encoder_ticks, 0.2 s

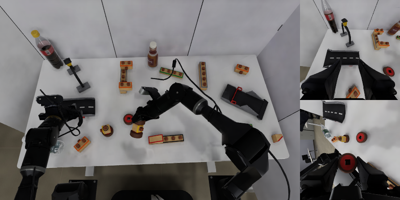R joints 35 105 -82 46 61 -7, 258 51 136, -18 68 -71, 31 -64 -70, 51. L joints 3 56 -44 5 33 -6, 300 330 183, 73 7 -68, 8 -100 -2, 47. Camera 2 13 852, 43 -1 -90, -2 -100 0
2452,3244,1114,2567,2747,1964,51,2087,2689,1548,2104,2423,1982,47

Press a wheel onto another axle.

2424,3243,1114,2587,2758,2080,40,2087,2689,1548,2104,2423,1982,47
